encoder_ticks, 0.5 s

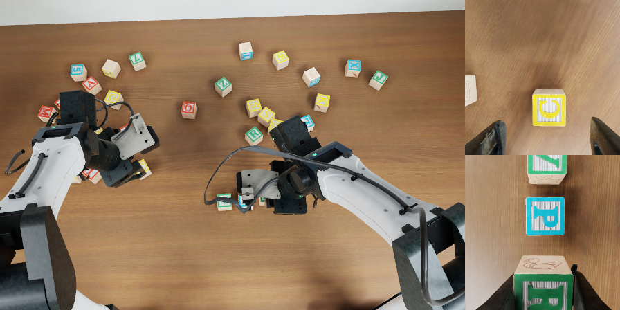R joints 26 97 55 -37 -17 -62, 265 -58 60, 2 35 -94, 100 1 3, 29. L joints 5 100 62 -39 17 64, 345 226 70, 22 -29 -93, -86 -50 -5, 55. Camera 32 18 912, 36 0 -93, -3 -100 -1
2349,3150,2677,1622,1855,1337,29,2105,3190,2754,1599,2244,2782,55

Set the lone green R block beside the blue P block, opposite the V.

2351,3173,2677,1637,1856,1339,16,2095,3215,2749,1618,2241,2764,55
